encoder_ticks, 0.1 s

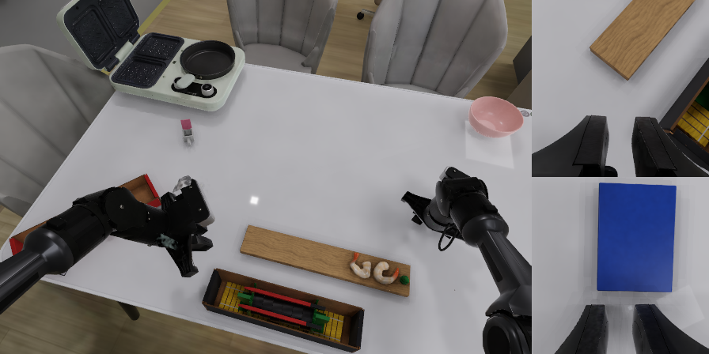R joints 6 125 -99 -15 51 43, 501 -283 19, 28 -16 -95, -48 -88 1, 14. L joints -8 87 -54 -35 46 69, 318 169 119, 28 -42 -86, -83 -56 0, 13. Camera 105 -3 695, 54 12 -83, 22 -97 0
2113,3475,921,1880,2633,2533,14,1962,3034,1432,1651,2569,2834,13

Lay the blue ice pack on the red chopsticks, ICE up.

2102,3445,903,1861,2648,2556,14,1962,3034,1432,1651,2569,2834,13
